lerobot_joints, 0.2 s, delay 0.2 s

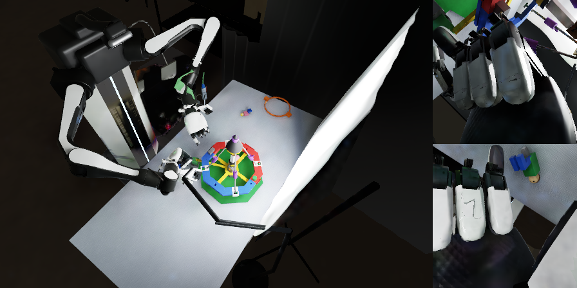R joints -21 -80 91 -120 85 -37, 384 -28 63, 11 -2 -99, 83 -55 10, 91, tips 35 125 70, 36 9 77, 23 74 8, 39 72 -5, 53 72 -17. L joints 44 -51 22 122 49 -49, 302 111 96, -7 -42 -91, 92 -38 10, 32, tips 30 -102 72, 31 -44 74, 20 -74 9, 32 -73 -5, 47 -73 -20. Camera 792 -290 1024, -36 40 -84, 74 67 0
{"right_j1.pos": -20.8, "right_j2.pos": -79.6, "right_j3.pos": 90.7, "right_j4.pos": -120.1, "right_j5.pos": 85.4, "right_j6.pos": -36.6, "right_grip.pos": 95, "right_thumb_x.pos": 35.1, "right_thumb_y.pos": 125.3, "right_thumb_z.pos": 69.7, "right_index_x.pos": 36.0, "right_index_y.pos": 8.6, "right_index_z.pos": 77.3, "right_middle_x.pos": 23.3, "right_middle_y.pos": 73.7, "right_middle_z.pos": 8.2, "right_ring_x.pos": 38.7, "right_ring_y.pos": 71.9, "right_ring_z.pos": -4.9, "right_little_x.pos": 52.6, "right_little_y.pos": 72.3, "right_little_z.pos": -16.8, "left_j1.pos": 44.1, "left_j2.pos": -51.2, "left_j3.pos": 22.4, "left_j4.pos": 122.4, "left_j5.pos": 48.8, "left_j6.pos": -49.2, "left_grip.pos": 33, "left_thumb_x.pos": 30.0, "left_thumb_y.pos": -101.6, "left_thumb_z.pos": 71.9, "left_index_x.pos": 30.8, "left_index_y.pos": -44.0, "left_index_z.pos": 74.4, "left_middle_x.pos": 19.5, "left_middle_y.pos": -73.8, "left_middle_z.pos": 8.9, "left_ring_x.pos": 32.2, "left_ring_y.pos": -72.9, "left_ring_z.pos": -4.6, "left_little_x.pos": 47.3, "left_little_y.pos": -72.7, "left_little_z.pos": -19.9}

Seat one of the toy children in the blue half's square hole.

{"right_j1.pos": -22.6, "right_j2.pos": -76.1, "right_j3.pos": 83.4, "right_j4.pos": -119.2, "right_j5.pos": 82.0, "right_j6.pos": -33.2, "right_grip.pos": 60, "right_thumb_x.pos": 37.0, "right_thumb_y.pos": 115.5, "right_thumb_z.pos": 70.0, "right_index_x.pos": 38.1, "right_index_y.pos": 18.7, "right_index_z.pos": 77.0, "right_middle_x.pos": 23.3, "right_middle_y.pos": 73.7, "right_middle_z.pos": 8.1, "right_ring_x.pos": 38.7, "right_ring_y.pos": 71.9, "right_ring_z.pos": -4.9, "right_little_x.pos": 52.6, "right_little_y.pos": 72.3, "right_little_z.pos": -16.9, "left_j1.pos": 44.1, "left_j2.pos": -51.2, "left_j3.pos": 22.3, "left_j4.pos": 122.4, "left_j5.pos": 48.8, "left_j6.pos": -49.2, "left_grip.pos": 40, "left_thumb_x.pos": 30.1, "left_thumb_y.pos": -100.9, "left_thumb_z.pos": 71.7, "left_index_x.pos": 30.8, "left_index_y.pos": -44.3, "left_index_z.pos": 74.3, "left_middle_x.pos": 19.5, "left_middle_y.pos": -73.8, "left_middle_z.pos": 8.9, "left_ring_x.pos": 32.1, "left_ring_y.pos": -72.9, "left_ring_z.pos": -4.7, "left_little_x.pos": 47.3, "left_little_y.pos": -72.7, "left_little_z.pos": -19.9}
